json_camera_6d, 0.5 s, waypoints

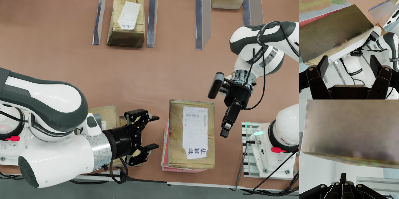R 230 104 842, -42 77 -47, -5 51 86, 0. L 20 90 769, 75 -13 65, 2 -97 -22, 79. Camera 1160, 1 -31 -95
{"right": {"position": [0.230, 0.104, 0.842], "rotation": [-0.905, -0.386, 0.179, -0.045, 0.505, 0.862], "gripper": 0.000}, "left": {"position": [0.020, 0.090, 0.769], "rotation": [-0.661, -0.179, 0.729, 0.020, -0.975, -0.222], "gripper": 0.079}}

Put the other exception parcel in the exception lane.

{"right": {"position": [0.236, 0.107, 0.849], "rotation": [-0.904, -0.385, 0.184, -0.039, 0.504, 0.863], "gripper": 0.000}, "left": {"position": [0.021, 0.102, 0.807], "rotation": [-0.655, -0.175, 0.735, 0.008, -0.974, -0.225], "gripper": 0.079}}
